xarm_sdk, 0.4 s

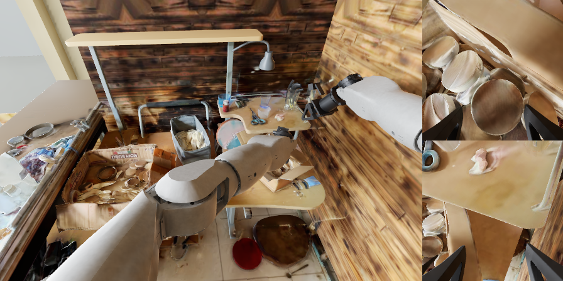R 898 -350 244, 45 29 -84, 42 -90 -9, 58. L 805 -207 104, 55 -16 -82, -35 -93 -5, 59. Base. Camera 154 58 733, 77 1 -64, 0 -100 -1
right.set_servo_cartesian([897.7, -349.6, 243.8, -173.8, -31.8, 21.6])
right.set_gripper_position(544)
left.set_servo_cartesian([805.3, -207.0, 103.9, -176.2, -34.8, -22.8])
left.set_gripper_position(556)
base.move(0.0, 0.0, 0.0)

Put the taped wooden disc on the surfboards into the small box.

right.set_servo_cartesian([897.6, -349.5, 243.8, -173.8, -31.8, 21.6])
left.set_servo_cartesian([780.0, -199.2, 161.3, -176.5, -34.7, -22.6])
left.set_gripper_position(561)
